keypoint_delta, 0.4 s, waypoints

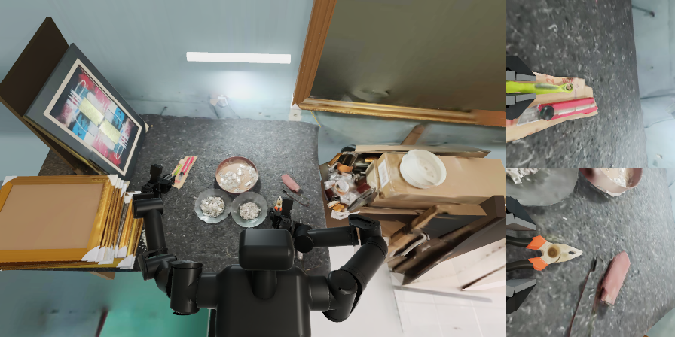R 150 1280 523, 2 70 71, 98 11 -14, 57. L -404 1277 710, 28 57 77, 94 -1 -34, 15. Camera 1300, 1 86 52, 100 -2 0

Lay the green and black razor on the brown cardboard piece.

R499501499531502496468495505 L501500501516500495486500505
